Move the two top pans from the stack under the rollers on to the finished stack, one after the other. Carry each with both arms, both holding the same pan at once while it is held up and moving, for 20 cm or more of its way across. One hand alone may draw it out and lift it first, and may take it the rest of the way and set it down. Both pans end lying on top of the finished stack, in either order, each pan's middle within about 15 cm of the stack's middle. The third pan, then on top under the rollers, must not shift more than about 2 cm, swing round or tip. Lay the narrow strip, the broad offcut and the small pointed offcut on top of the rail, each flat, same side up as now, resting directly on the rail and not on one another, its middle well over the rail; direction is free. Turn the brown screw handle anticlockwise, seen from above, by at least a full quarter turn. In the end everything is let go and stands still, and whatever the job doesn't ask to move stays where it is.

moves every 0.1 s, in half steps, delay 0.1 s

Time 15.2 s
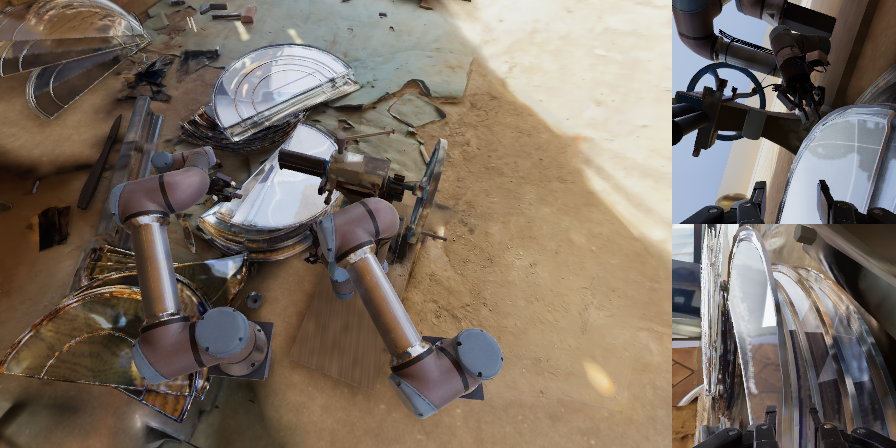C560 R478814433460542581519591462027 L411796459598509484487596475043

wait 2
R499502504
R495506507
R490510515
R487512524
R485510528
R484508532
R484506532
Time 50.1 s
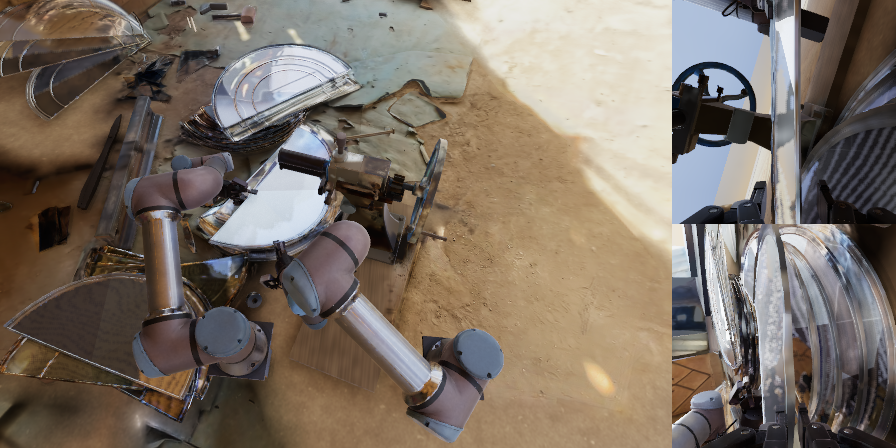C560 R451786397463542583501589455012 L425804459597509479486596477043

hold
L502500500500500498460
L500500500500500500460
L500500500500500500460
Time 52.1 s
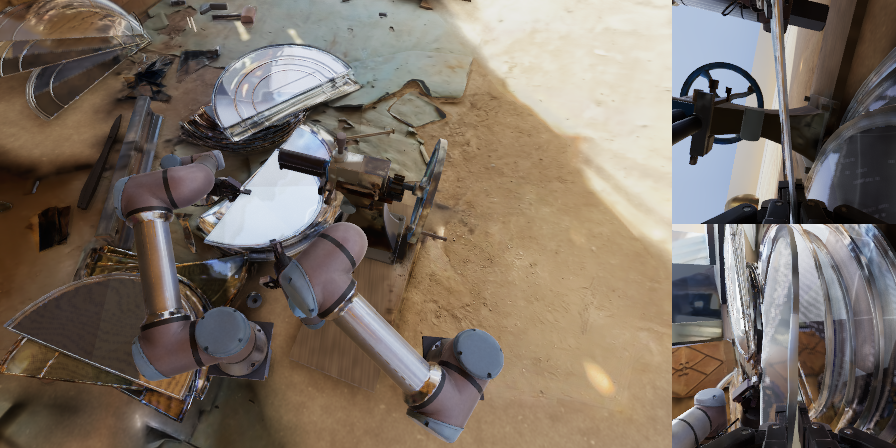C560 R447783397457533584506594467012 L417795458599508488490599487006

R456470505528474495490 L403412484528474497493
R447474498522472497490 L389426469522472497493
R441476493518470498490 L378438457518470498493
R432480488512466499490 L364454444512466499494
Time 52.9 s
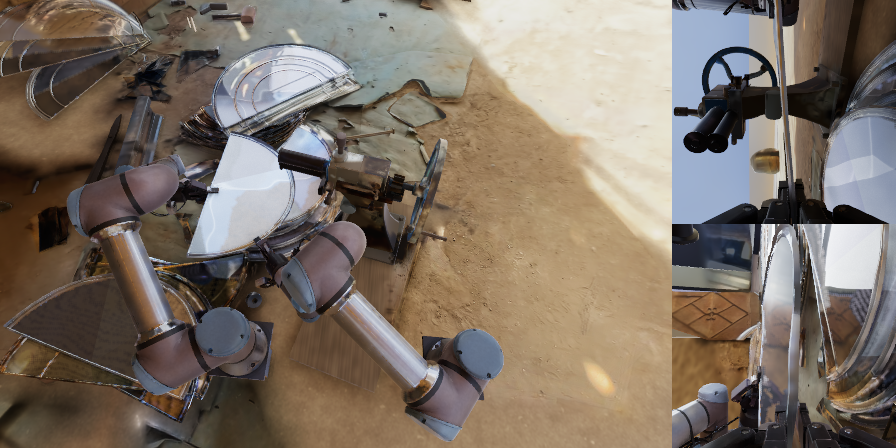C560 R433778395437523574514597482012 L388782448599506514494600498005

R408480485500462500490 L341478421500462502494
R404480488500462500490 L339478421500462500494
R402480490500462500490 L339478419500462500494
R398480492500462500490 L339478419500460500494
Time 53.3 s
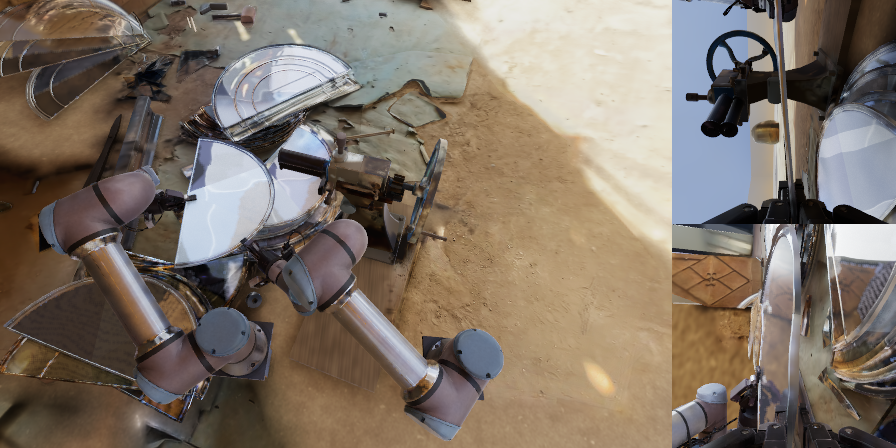C560 R421776393426523563517597485012 L369780438595507529494600498005

R397480495500462500490 L339480419500460500494
R397482497502464500490 L345480422500462500494
R399482498502466500490 L354482427502464500494
R411486499502470500490 L373484435502470500494
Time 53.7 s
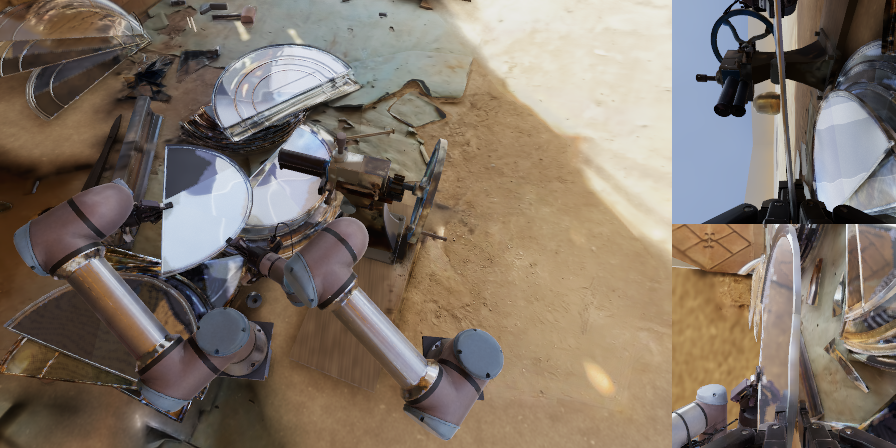C560 R409774393417523551519597488012 L350778429589507544494600496005

R421488500500474500490 L390484445502474500494
R440492501500480500490 L416488458500480502494
R456494501500486500490 L438492467500486500494
R472498501500490500490 L459494479500490500494
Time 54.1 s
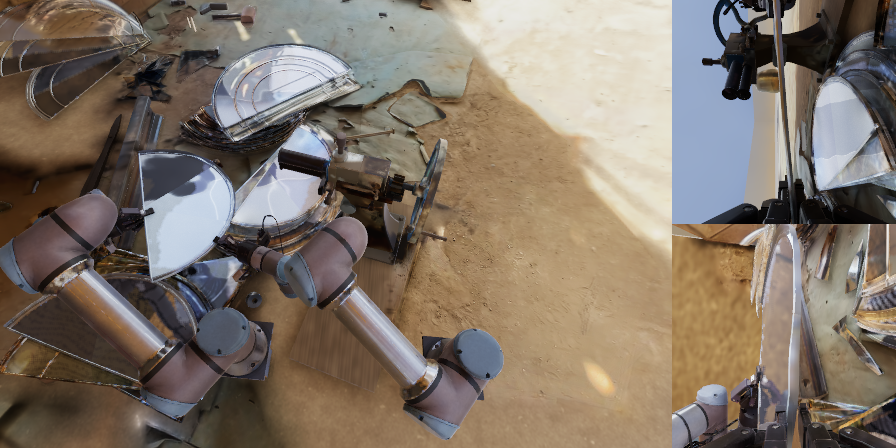C560 R400773392412523542521597490012 L338776422584507553495600496005

R484498502 L474494489
R492500501 L485496494
R496500502 L492498497
L496498499
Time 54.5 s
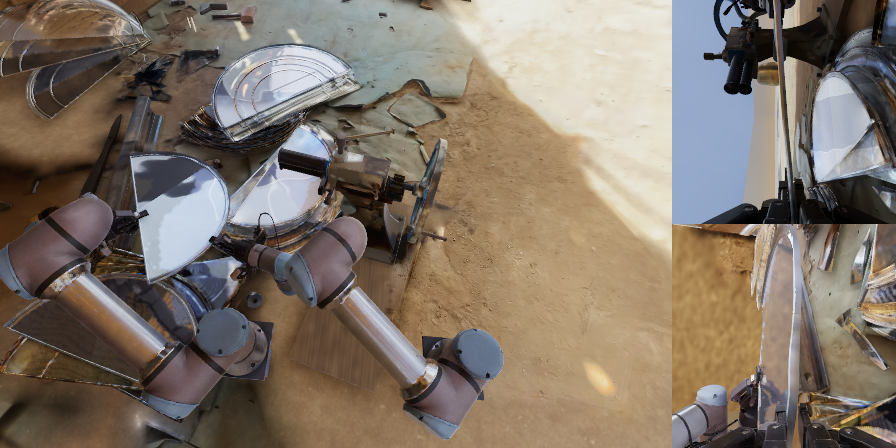C560 R398772393411523540521597490012 L335776421583506555495600496005

hold
hold
hold
hold
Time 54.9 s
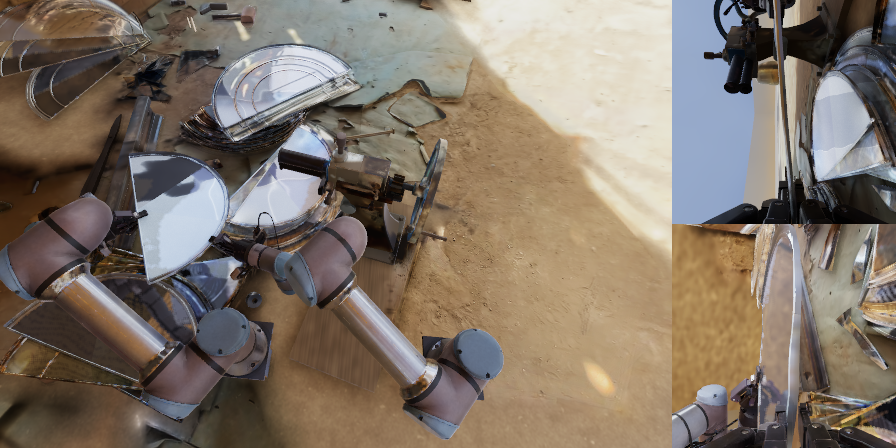C560 R398772393411523540521597490012 L335776421583506555495600496005

hold
R500500500500502500533
R500500500500502500533
R500500500500502500533
R500500500500500500533
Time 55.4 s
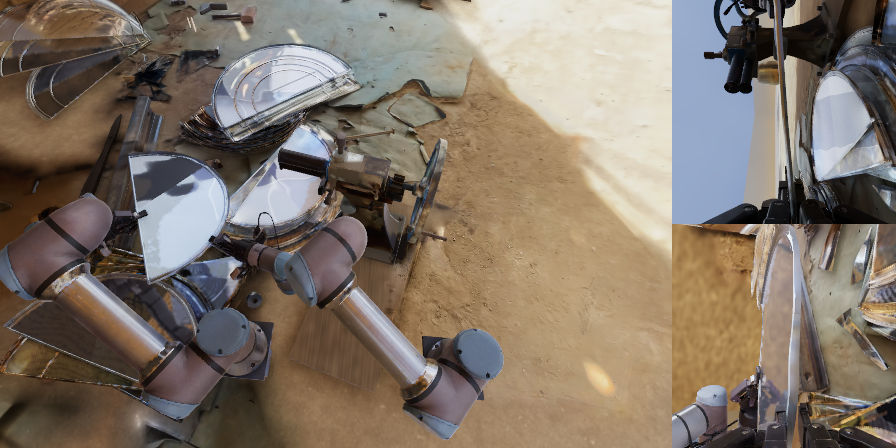C560 R398772393411523541521597490018 L335776421583506556495600496005

R509498493500500500526
R519496488500500500509
R547488476 L497498492
R573478467 L494496483498496502494
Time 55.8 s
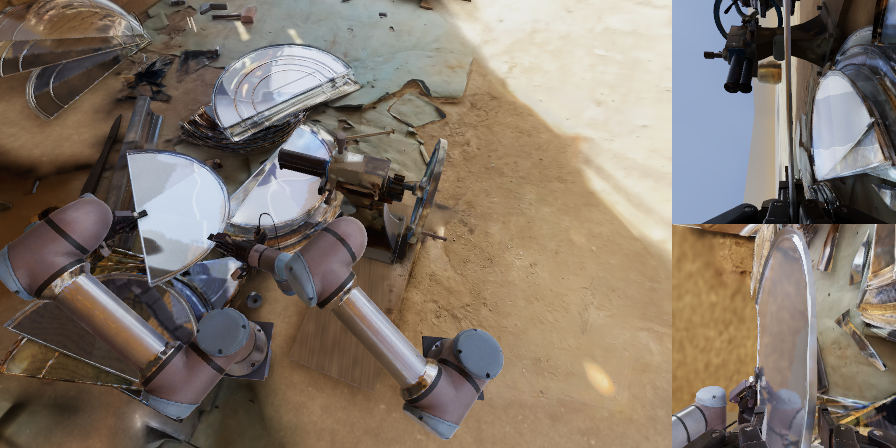C560 R400773392412523541521597490045 L335776421583506556495600496005

R597466466500500502540 L484494456498492502494
R615458466500500502540 L475490430498486502494
R626450473500500502540 L461484392496478502494
R633444482500500500540 L451482363496472502494
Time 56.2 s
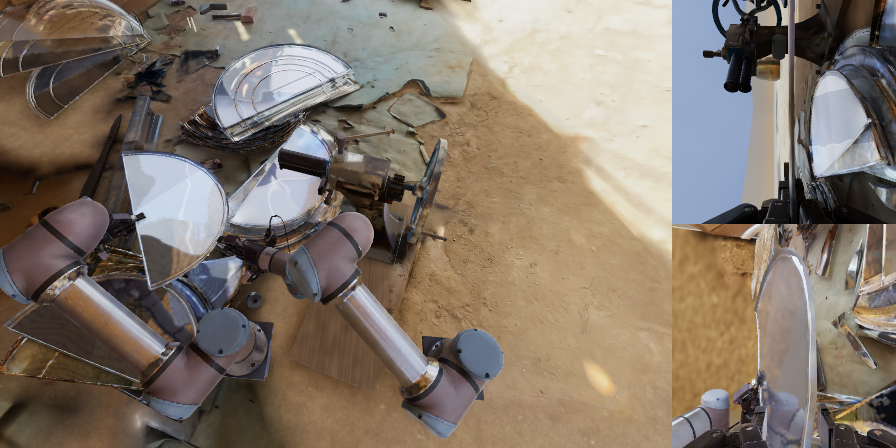C560 R411769388412523541520597490055 L333775415581507559494600496005

R633440488500500500533 L442478336495468505494
R632440494500500500517 L435476318495464505494
R616444496 L434476309495462505494
R602450498 L436478302495462505494
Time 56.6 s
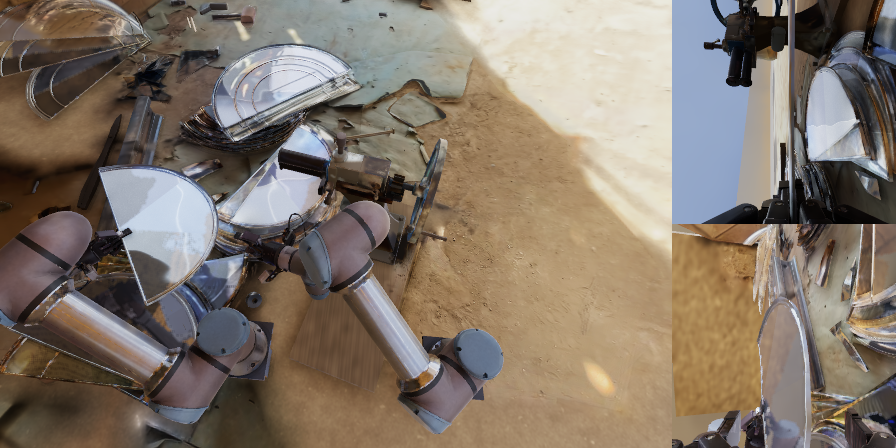C560 R427763387412523541520597490087 L325773395572510569493599493005

R578462498 L443482299495460505494
R558470499 L449486299493460505494
R538480497 L459492297493460505494
R522486497 L467498295493458505494
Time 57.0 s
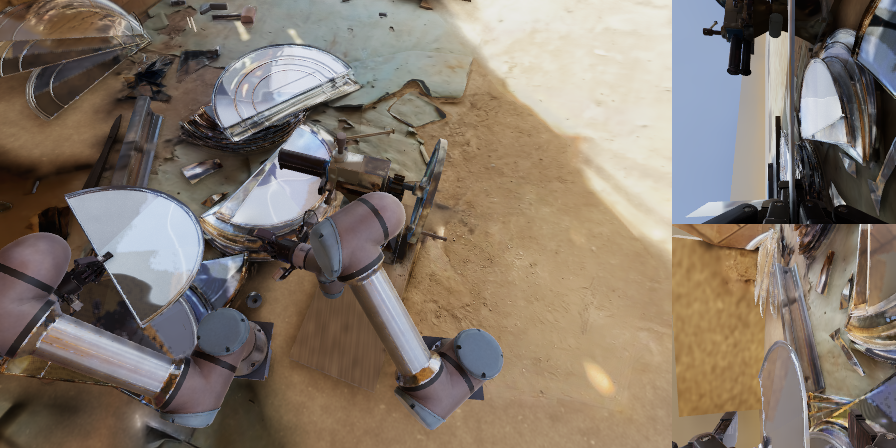C560 R436758387412523541520597490088 L318771371559513580492599489005

R512492499 L479504293493458505494
R506494499 L487510292491458505494
R502496500 L497516291490458503494
L505520290490458503494
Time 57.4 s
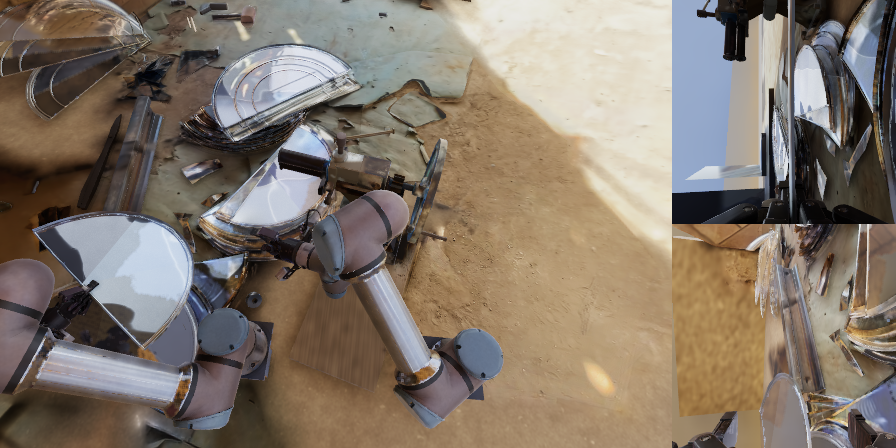C560 R438758387412523541520597490088 L315771346544517588492599485005

L509526295488458503494
L514530303488460503494
L513540323486464504494
L513548343484468504494
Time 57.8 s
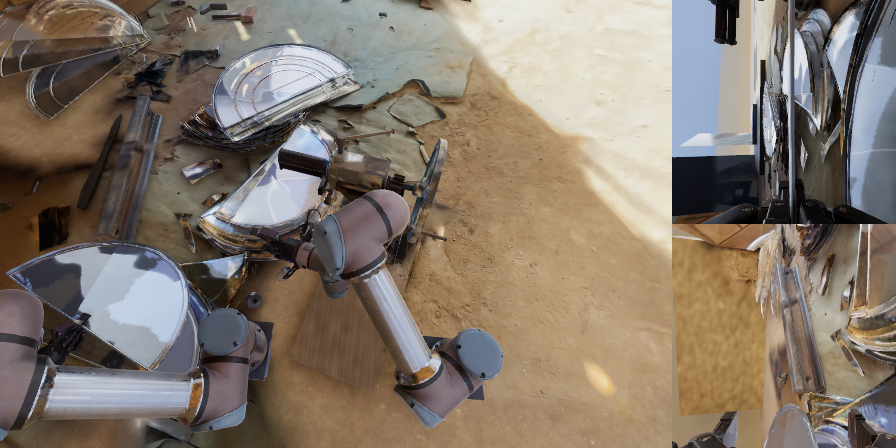C560 R438757387412523541520597490088 L316774322528522593494598479005

L509562374482476504494
L508572398480482504494
L503584427478488505494
L504594449478492505494
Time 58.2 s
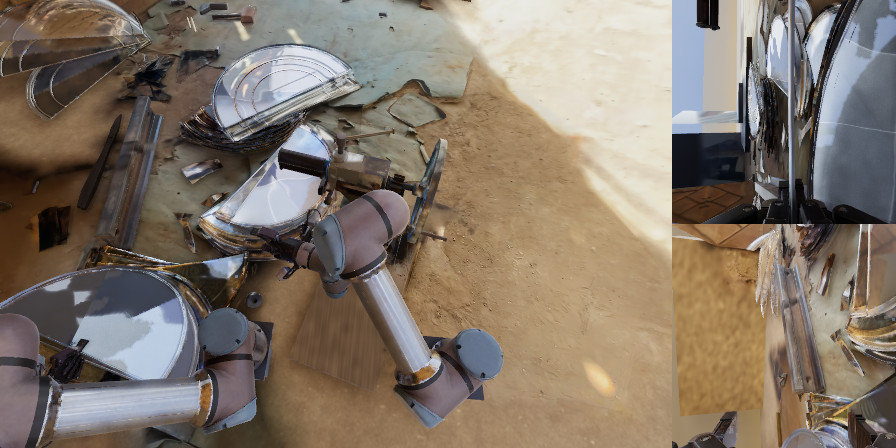C560 R438757387412522541520597490088 L317782307518530594494596471005

L502594464478496505494
L499594474478498503494
L500584482480498502494
L500574486482500502494
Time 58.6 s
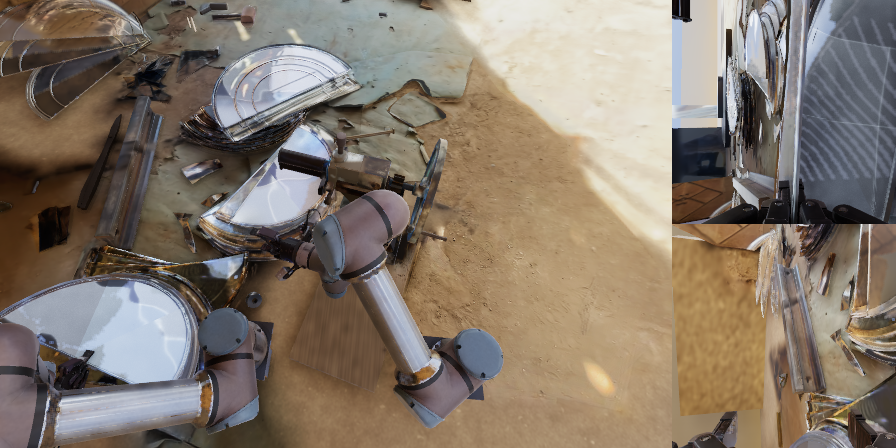C560 R438757387412522541520597490088 L317792303516538591493592463006

L501558490486500502494
L503544494490500501492
L503530496494500499491
L504518498496500499490
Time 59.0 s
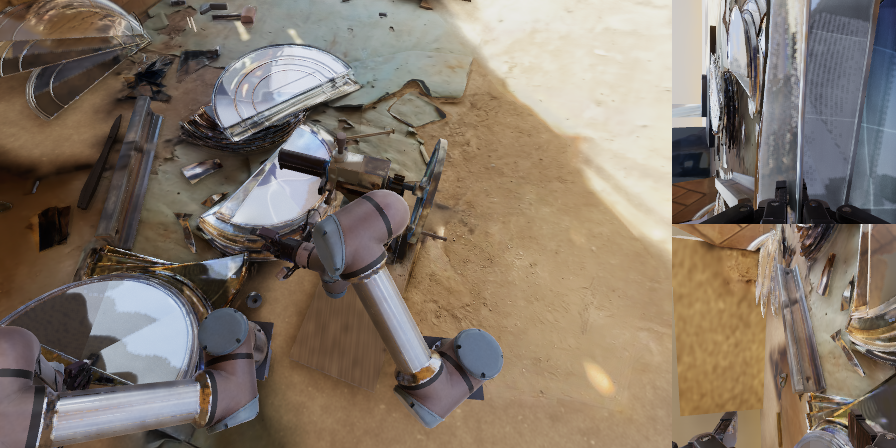C560 R438757387412522541520597490088 L317798302515543589492590458010

L504512500498500498489
L504508500498500498489
L504506500
L502506502
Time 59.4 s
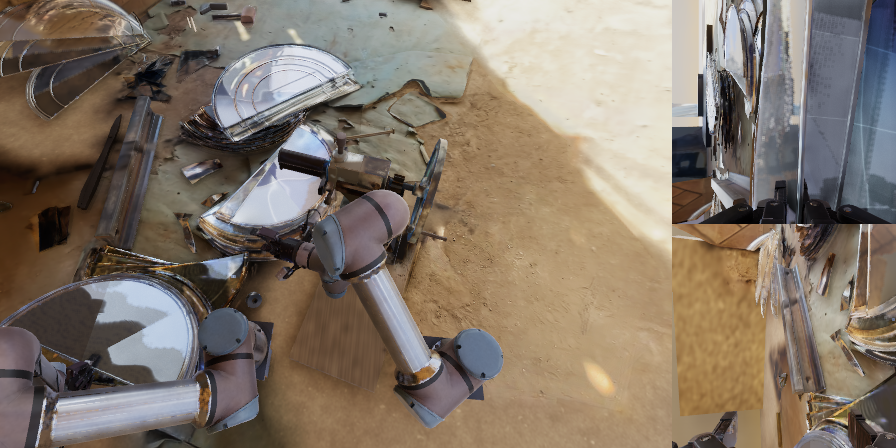C560 R438757387412523541520597490088 L317799302515544589492590457011

L502504502
hold
hold
hold
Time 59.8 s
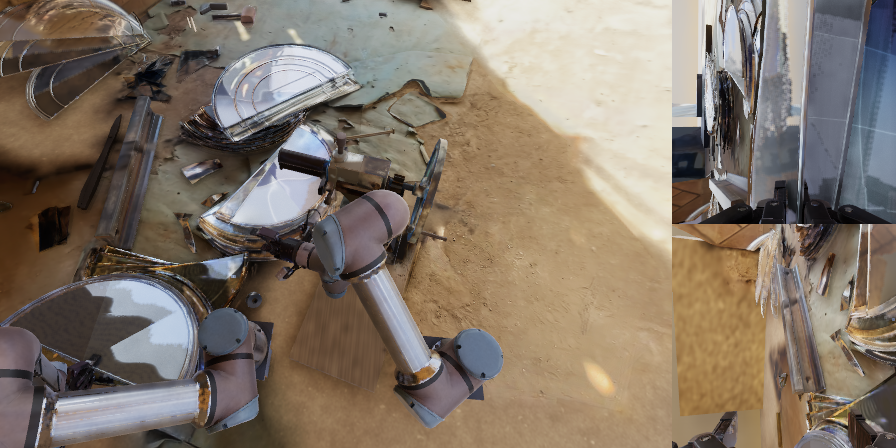C560 R438757387412523541520597490088 L317800302515544588493590456012

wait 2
L500500500
L500502500
L500504500
L500506500
L500508498
L498508498
L498508498
L498508498
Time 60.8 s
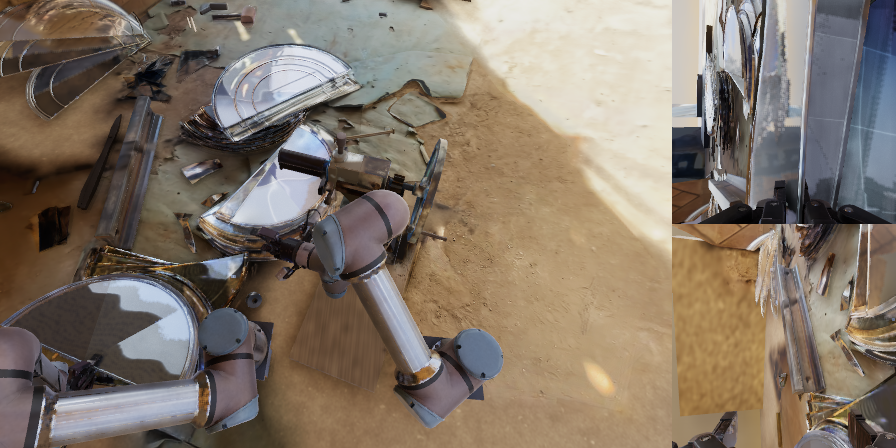C560 R438757387412523541520597490088 L317801302516544588493590457012

L498506498
L498506498
L498506498
L498508498
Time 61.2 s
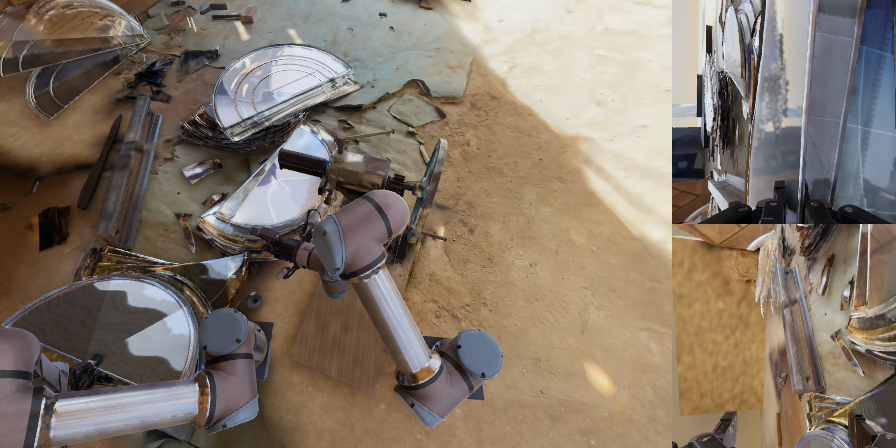C560 R438757387412523541520597490088 L317802302516544588493590457012

L498508498
L498508498
L498508498
L498508498
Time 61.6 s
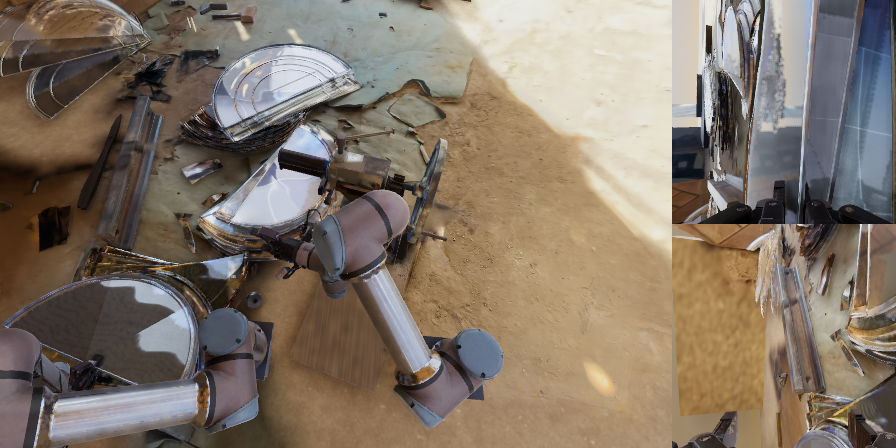C560 R438757387412523541520597490088 L317803302516544588493590457013

L498508498
L498506498
L498506498
L498508498
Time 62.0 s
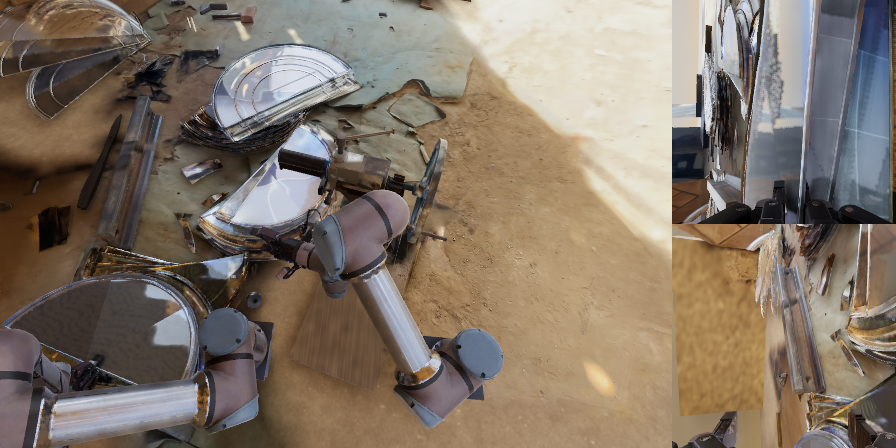C560 R438757387412523541520597490088 L317804302516544588493590457013

L498508498
L496508499
L500500500
L500500500
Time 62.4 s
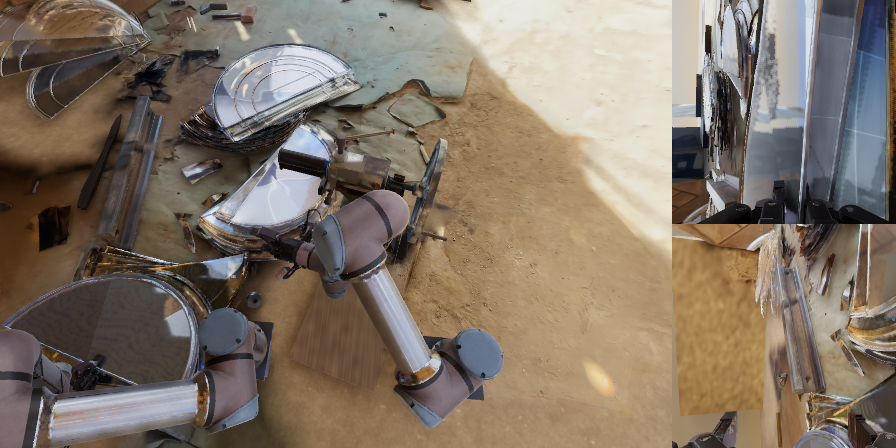C560 R438757387412523541520597490088 L317804302516544588493590457013

L500498500
L500498500
L500498500
L500498498
L500492498500500500514
L500488498500500500512
L499488490500500500512
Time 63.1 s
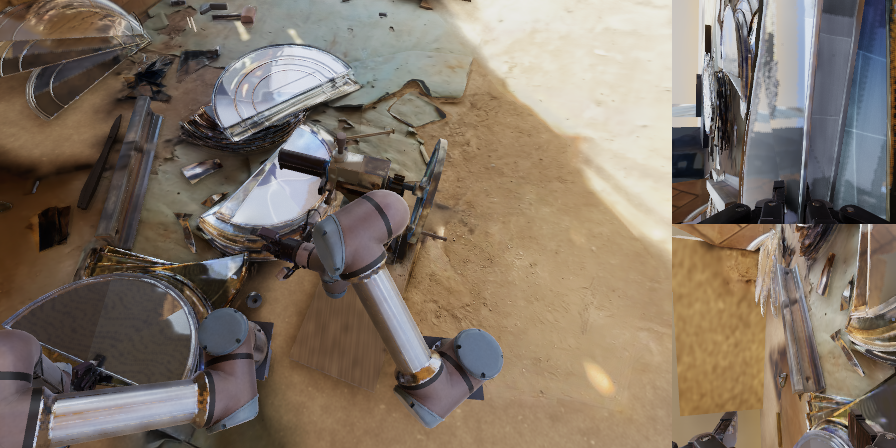C560 R438757387412523541520597490088 L318804302515544588493590457014

L496490480500500500512
L490492455500500500508
L484494431
L482482416
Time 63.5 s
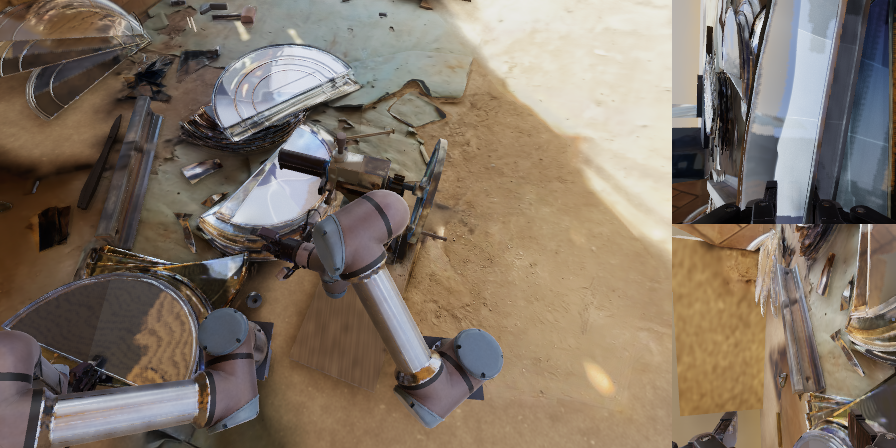C560 R438757387412523541520597490088 L317803299516544588493590457025

L481474408
L485426427
L489380447
L496350484497502504527
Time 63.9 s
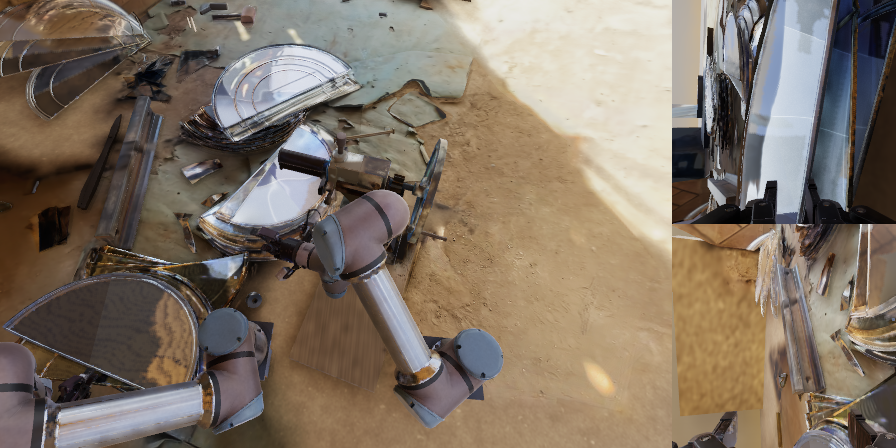C560 R438757387412523541520597490088 L316799289516544588494590457025

L502336516493506507527
L514360569486514514527
L524388612478522519527
L533426657471530526515
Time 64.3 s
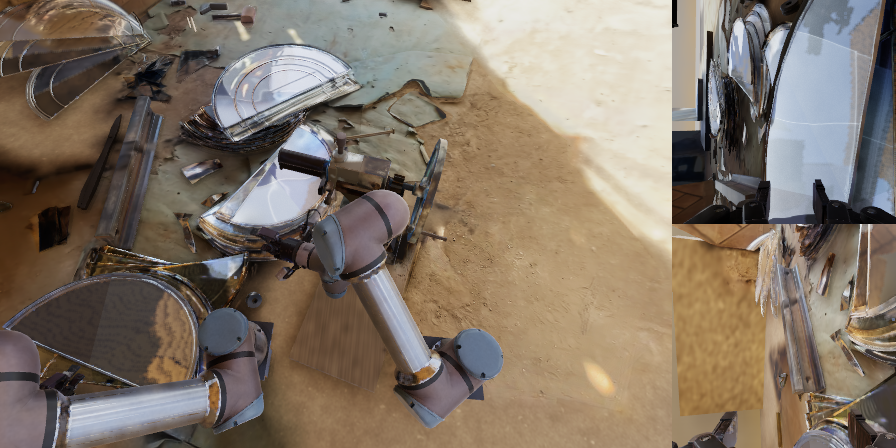C560 R438757387412523541520597490088 L316781293518548586489588454051

L541452688463536531500
L546472708460540533500
L549482720458540535500
L550488726458542537500
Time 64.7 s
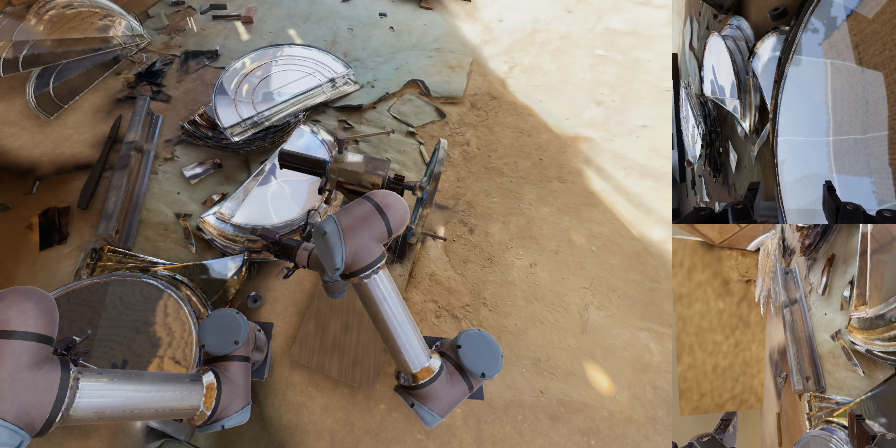C560 R438757387412523541520597490088 L321776316524563574471577444052

L550490728458542537500
L550494728460542537500
L548498726460540535500
L548504726462540535500
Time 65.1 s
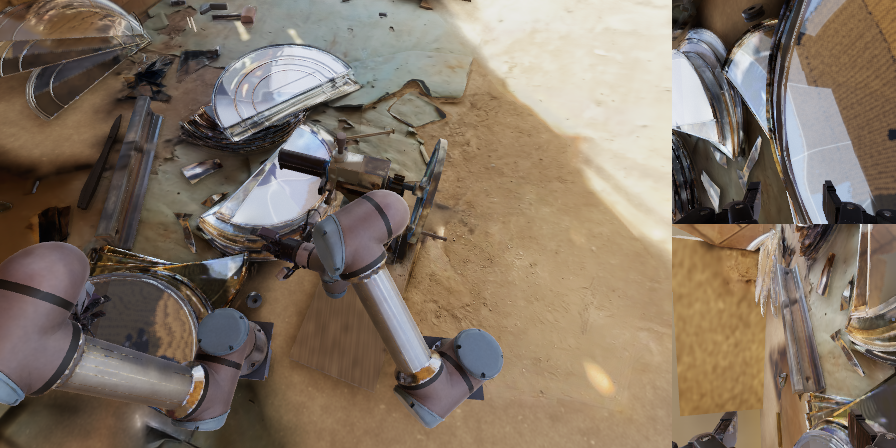C560 R438757387412523541520597490088 L327775343526578557450561438052

L548508724462538535500
L547514722464538533500
L547520722464536533500
L547526720465536530500
